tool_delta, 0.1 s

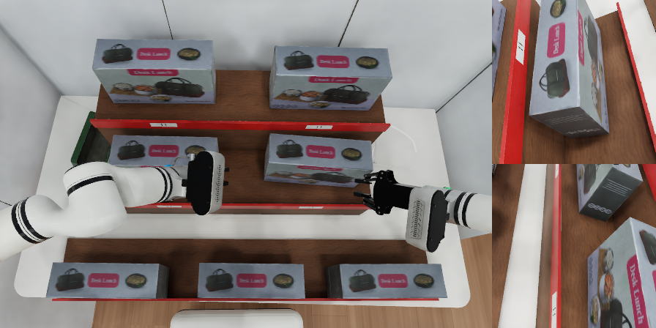R 272 701 210, -52 76 39, 2 -45 89, 23. L -29 697 232, 47 81 35, -6 42 -91, 24. Camera 955, 3 94 35, 100 -3 0

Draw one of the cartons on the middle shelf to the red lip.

R483506492498500501501 L521491510502501502499
